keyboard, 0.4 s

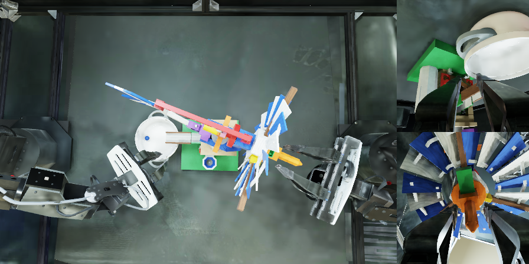R 145 425 -7, -92 0 40, -39 -4 -92, 29. L -103 605 -13, 39 86 31, -60 -2 80, 18. Camera 694, -2 100 9, 100 2 0

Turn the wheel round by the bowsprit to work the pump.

R> k15 j7
